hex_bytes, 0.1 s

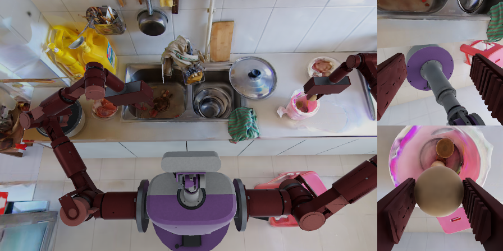R 616 1025 494, 0 100 -2, 100 0 2, 39. L -192 865 381, 34 94 1, 94 -34 0, 56. Camera 1221, -1 95 32, 100 1 0

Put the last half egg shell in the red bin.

8008008008008008009FA800800800800800800641
